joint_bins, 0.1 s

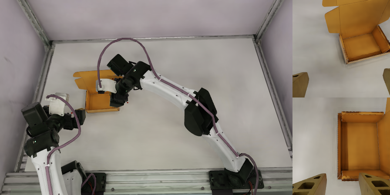R joints 51 139 132 -55 -21 -38, 315 182 118, -1 57 -82, 100 6 3, 37. L joints 26 39 34 -36 28 22, 242 334 173, 79 -13 -60, -16 -99 0, 88. Camera -141 21 943, 49 2 -87, -1 -100 -3

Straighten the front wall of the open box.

128 128 127 128 128 127 98 128 128 128 128 128 128 245
